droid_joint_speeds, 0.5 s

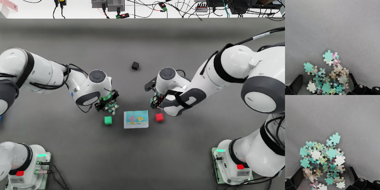R joints 41 23 6 -140 -9 160 18, 306 -168 0, -1 -2 -100, 63 -78 1, 88. L joints -43 24 -6 -138 9 161 -98, 300 149 0, 0 1 -100, 64 -77 -1, 89. Camera -80 -29 1024, 40 -3 -92, -3 -100 2

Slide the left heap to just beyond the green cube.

[0.00, 0.03, -0.01, 0.01, -0.01, 0.02, 0.00, 0.00, -0.01, 0.02, 0.01, 0.00, 0.01, 0.02, -0.01, 0.00]
